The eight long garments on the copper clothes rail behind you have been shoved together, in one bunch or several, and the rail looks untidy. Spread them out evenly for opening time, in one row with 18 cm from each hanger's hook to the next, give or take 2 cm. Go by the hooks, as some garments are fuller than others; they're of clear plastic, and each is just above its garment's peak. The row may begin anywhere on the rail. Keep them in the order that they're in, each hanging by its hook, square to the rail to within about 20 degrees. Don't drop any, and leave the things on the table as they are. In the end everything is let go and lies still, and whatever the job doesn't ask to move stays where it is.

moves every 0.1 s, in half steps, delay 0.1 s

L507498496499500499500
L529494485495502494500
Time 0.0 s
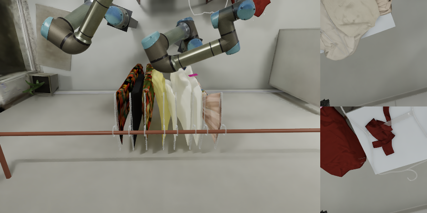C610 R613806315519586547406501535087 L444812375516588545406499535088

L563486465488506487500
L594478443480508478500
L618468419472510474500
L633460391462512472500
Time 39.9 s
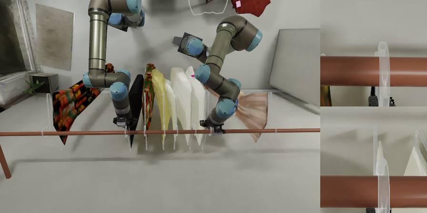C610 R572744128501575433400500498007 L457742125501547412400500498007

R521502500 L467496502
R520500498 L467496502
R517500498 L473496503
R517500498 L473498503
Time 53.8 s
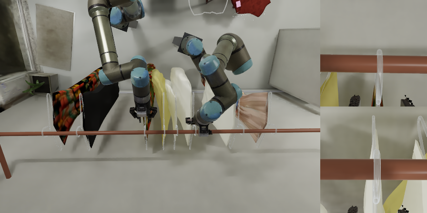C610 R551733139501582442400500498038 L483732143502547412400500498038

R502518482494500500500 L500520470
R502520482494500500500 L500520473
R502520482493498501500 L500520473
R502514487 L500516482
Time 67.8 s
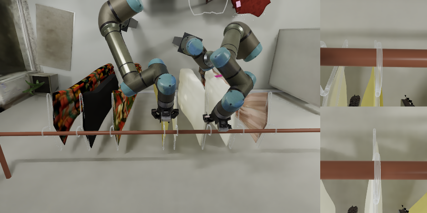C610 R572730142501575434400500498038 L510732144501558418400499498038

hold
L499506490
L501512480
L501512483
L502516482497500500500
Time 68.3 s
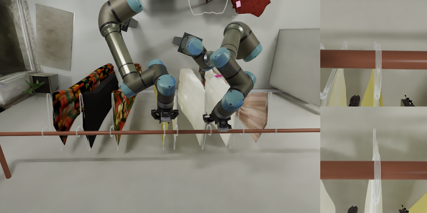C610 R572730142501575434400500498038 L510732142501557418400500498038

L503518479494500500500
L500518473492500500500
L499516474492500500500
L498516477494500500500
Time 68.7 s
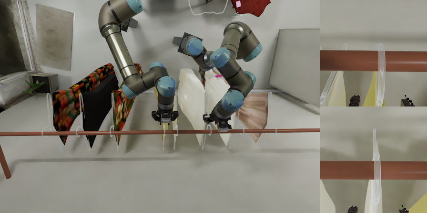C610 R572730142501575434400500498038 L510736138502554416400500498038

L499512484
L499510484496500501500
L502512482
L501516480494500500500
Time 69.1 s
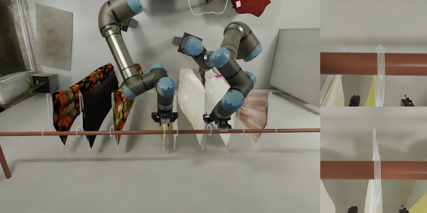C610 R572730142501575434400500498038 L510738135502552414400500498038

L501512483
L499512484494500500500
L499506487
L499512487
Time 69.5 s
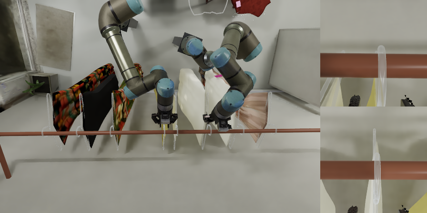C610 R572730142501575434400500498038 L510740132502549413400500498038

L501508489497500500500
L501510489
L501510489
L500508492
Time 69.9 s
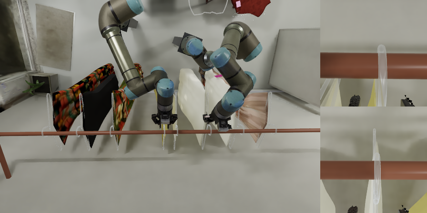C610 R572730142501575434400500498038 L510741130502547412400500498038

L502508493
L502506493499500501484
L502506493499500501484
L500508492500500500485
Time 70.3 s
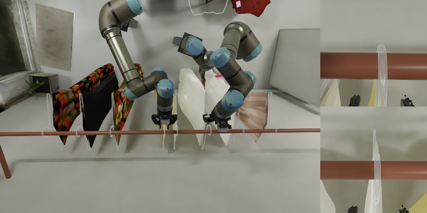C610 R572730142501575434400500498038 L510741129502547412400500498031

L502508493
L502508493
L500506494
L500506494
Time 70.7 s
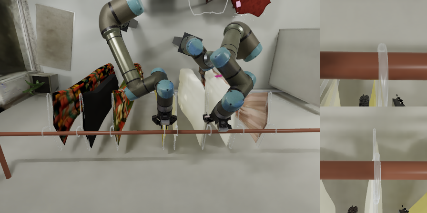C610 R572730142501575434400500498038 L510742128502547412400500498022

L500506494
L502508493
L502508493
L500508492
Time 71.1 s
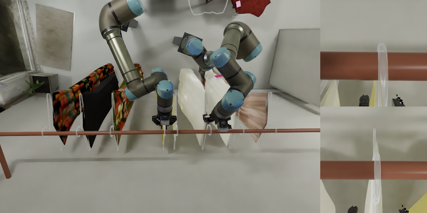C610 R572730142501575434400500498038 L510743128502547412400500498022

L500506494
L500504494500500500478
L501502499500500500478
L501502499500500500478
